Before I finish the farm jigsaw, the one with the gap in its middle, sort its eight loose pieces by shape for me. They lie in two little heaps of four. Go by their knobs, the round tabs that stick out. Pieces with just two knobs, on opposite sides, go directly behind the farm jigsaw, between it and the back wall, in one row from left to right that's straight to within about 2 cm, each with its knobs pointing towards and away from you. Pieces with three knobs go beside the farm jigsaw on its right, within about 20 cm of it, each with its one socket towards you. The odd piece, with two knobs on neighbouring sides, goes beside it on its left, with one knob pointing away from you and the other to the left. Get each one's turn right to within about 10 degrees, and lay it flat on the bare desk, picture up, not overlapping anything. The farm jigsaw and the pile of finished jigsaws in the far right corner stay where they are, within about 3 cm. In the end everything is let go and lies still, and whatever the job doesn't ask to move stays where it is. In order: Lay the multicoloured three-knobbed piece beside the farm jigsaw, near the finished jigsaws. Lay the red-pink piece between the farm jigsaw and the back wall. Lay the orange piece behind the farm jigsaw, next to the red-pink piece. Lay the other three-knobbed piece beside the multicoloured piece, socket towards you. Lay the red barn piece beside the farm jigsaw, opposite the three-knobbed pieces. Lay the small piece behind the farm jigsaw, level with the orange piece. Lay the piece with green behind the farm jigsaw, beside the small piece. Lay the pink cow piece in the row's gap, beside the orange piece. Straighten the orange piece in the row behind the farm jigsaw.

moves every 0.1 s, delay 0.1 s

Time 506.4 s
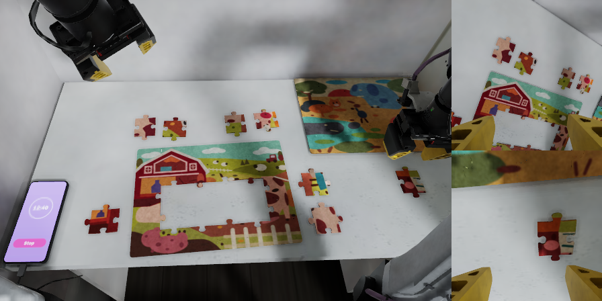C556 R591625328498600497600502498056 L465582343511591540584470545056

R525499490503497498500
R516498494502497498500
R509502498502497498500
R505505500501497498500
R504508499501498498500
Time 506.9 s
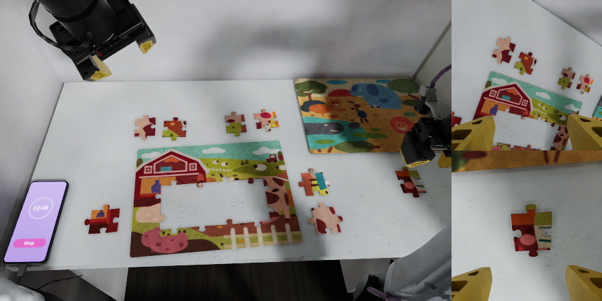C556 R598627325498600498600502499056 L465582343511591540584470545056

R505508499
R505507499
R506506500
R505506501
R504505501
